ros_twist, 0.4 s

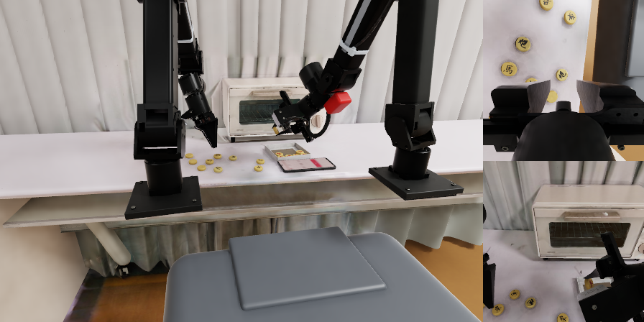R 336 -61 92, 49 55 -68, -60 -35 -72, 25. L 282 140 78, -28 -31 -91, -95 -7 32, 39. Camera -470 174 352, 91 -14 -40, -15 -99 0

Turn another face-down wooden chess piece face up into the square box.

right_twist: {linear: {x: 0.037, y: -0.069, z: -0.077}, angular: {x: -1.57, y: -0.29, z: 1.16}}
right_gripper: {position: 0.014}
left_twist: {linear: {x: -0.024, y: 0.063, z: -0.095}, angular: {x: 0.50, y: -0.54, z: -0.48}}
left_gripper: {position: 0.040}
